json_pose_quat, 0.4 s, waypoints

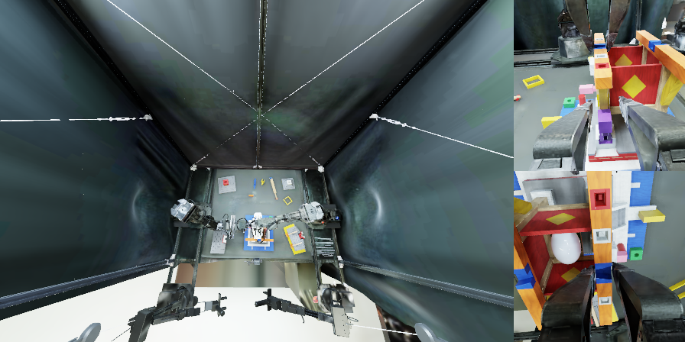R -99 -12 187, 2 -4 -100, 100 -4 2, 15. L -98 78 148, -2 -100 -1, -100 2 0, 26. Camera -180 15 1234, 43 -1 -90, 1 -100 1
{"right": {"position": [-0.099, -0.012, 0.187], "rotation": [0.018, 0.720, 0.694, -0.007], "gripper": 0.015}, "left": {"position": [-0.098, 0.078, 0.148], "rotation": [0.503, 0.494, -0.508, 0.494], "gripper": 0.026}}

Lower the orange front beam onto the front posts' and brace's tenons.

{"right": {"position": [-0.099, -0.012, 0.184], "rotation": [0.021, 0.720, 0.694, -0.009], "gripper": 0.000}, "left": {"position": [-0.096, 0.093, 0.148], "rotation": [0.505, 0.492, -0.508, 0.495], "gripper": 0.027}}
